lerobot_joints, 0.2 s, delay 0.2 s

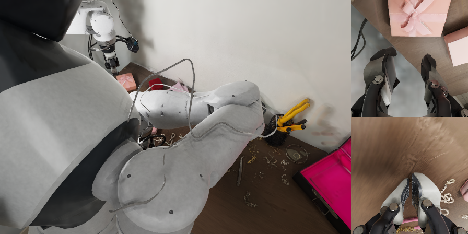R joints -5 -87 -32 -98 -31 -17 62, 228 32 13, 2 1 -100, 81 58 2, 3. L joints 19 -31 -8 -86 13 -4 -72, 413 364 93, 0 0 -100, -51 -86 0, 33. Camera -79 -331 846, 48 35 -80, 60 -80 0
{"right_j1.pos": -5.3, "right_j2.pos": -87.3, "right_j3.pos": -32.4, "right_j4.pos": -97.8, "right_j5.pos": -31.2, "right_j6.pos": -17.1, "right_j7.pos": 61.9, "right_grip.pos": 3, "left_j1.pos": 19.3, "left_j2.pos": -30.9, "left_j3.pos": -8.0, "left_j4.pos": -86.2, "left_j5.pos": 13.0, "left_j6.pos": -4.5, "left_j7.pos": -72.1, "left_grip.pos": 27}

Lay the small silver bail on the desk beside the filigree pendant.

{"right_j1.pos": -3.0, "right_j2.pos": -86.7, "right_j3.pos": -25.2, "right_j4.pos": -97.8, "right_j5.pos": -21.0, "right_j6.pos": -8.0, "right_j7.pos": 68.7, "right_grip.pos": 0, "left_j1.pos": 19.3, "left_j2.pos": -30.9, "left_j3.pos": -8.0, "left_j4.pos": -86.2, "left_j5.pos": 13.0, "left_j6.pos": -4.5, "left_j7.pos": -72.1, "left_grip.pos": 28}
